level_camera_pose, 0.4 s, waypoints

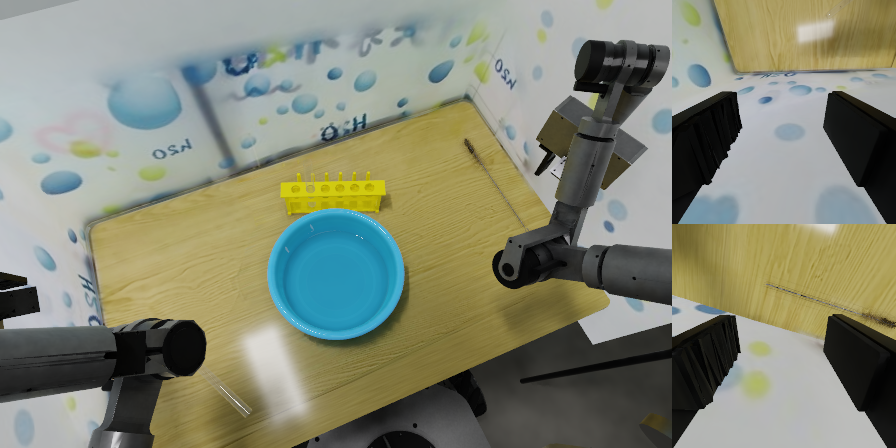R 425 712 414, 7 100 1, -65 4 76, 61. L -381 504 112, -24 95 22, 25 28 -93, 60. Camera 891, 0 91 41, 100 0 0
R606678353507600501435504576061 L405626278476595522525528407060

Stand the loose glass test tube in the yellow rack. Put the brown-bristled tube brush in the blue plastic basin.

R601686363510599507407507536051 L411656285460590519495518402051
